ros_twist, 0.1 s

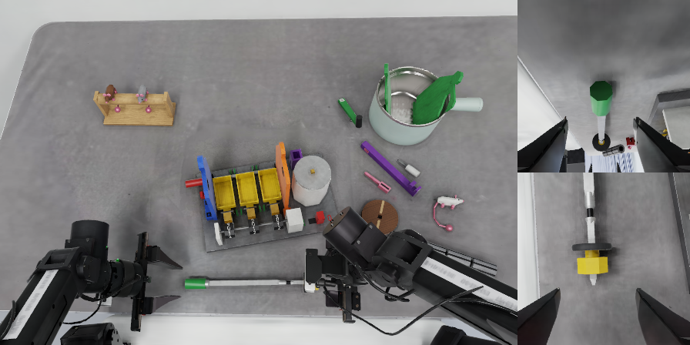R 147 -104 72, 4 30 -95, 100 -4 3, 56. L 134 190 51, 7 -67 -74, 100 3 7, 47. Camera -1 2 866, 41 4 -91, 2 -100 -3

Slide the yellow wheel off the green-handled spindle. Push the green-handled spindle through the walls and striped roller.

right_twist: {linear: {x: -0.014, y: 0.020, z: -0.015}, angular: {x: -0.04, y: 0.01, z: 0.15}}
right_gripper: {position: 0.056}
left_twist: {linear: {x: 0.000, y: 0.000, z: 0.000}, angular: {x: 0.00, y: 0.00, z: 0.00}}
left_gripper: {position: 0.048}
